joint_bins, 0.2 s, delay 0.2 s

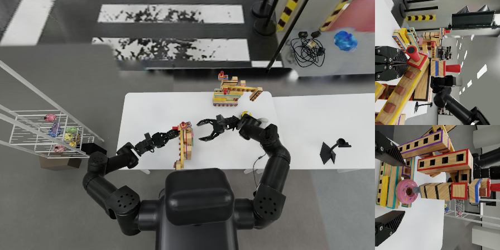R joints -78 -33 131 -61 -74 -37 48, 449 -41 184, -9 90 -43, 100 10 -1, 90. L joints -58 53 -113 -82 64 -53 -17, 441 68 252, 42 -91 0, -91 -42 1, 0. Camera 47 22 1337, 37 0 -93, -2 -100 -1

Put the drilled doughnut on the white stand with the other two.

129 133 128 134 128 131 129 216 128 128 128 128 128 128 128 0
